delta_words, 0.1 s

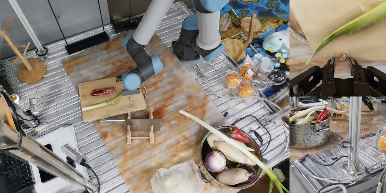R -59 991 641, -11 79 60, -98 0 -18, 28. Camera 1036, 3 89 46, 100 -4 0

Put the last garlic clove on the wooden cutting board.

R right 13 up 26 near 14 tipaway 0 open 1
